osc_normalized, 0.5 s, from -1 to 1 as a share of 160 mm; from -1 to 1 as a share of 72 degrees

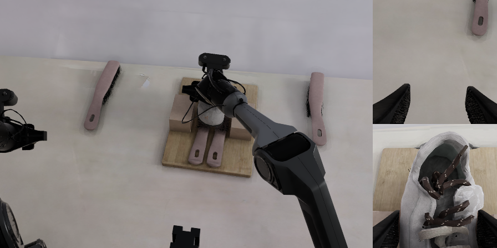R 540 -14 94, 63 3 -78, -1 -100 -5, 70. L 263 403 185, 56 9 -82, 16 -99 0, 53. Camera -222 -38 885, 63 8 -77, 13 -99 0

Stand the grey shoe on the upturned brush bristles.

[-0.001, -0.004, -0.007, 0.001, -0.015, -0.005, 0.41, 0.036, -0.016, 0.024, 0.011, 0.001, 0.000, -0.05]
